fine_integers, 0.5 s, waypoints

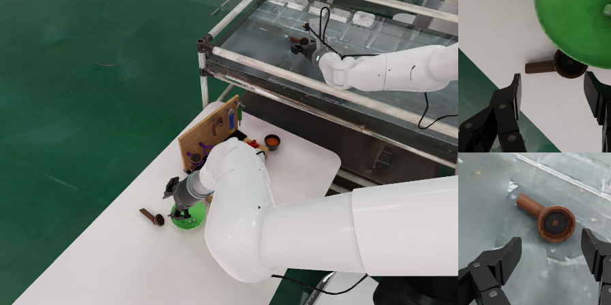R 613 -514 237, 64 -67 -38, -69 -71 11, 51. L 561 281 90, 49 17 -86, -82 43 -39, 51. Camera 135 486 928, 40 -46 -79, -75 -66 0
61270,-51422,23712,21213,-7731,13594,5085,56072,28053,9027,-14349,21785,-1850,5120

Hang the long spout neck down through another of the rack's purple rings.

61029,-51982,23184,21228,-7962,13475,5212,55262,30019,6797,-14013,21333,-535,5203
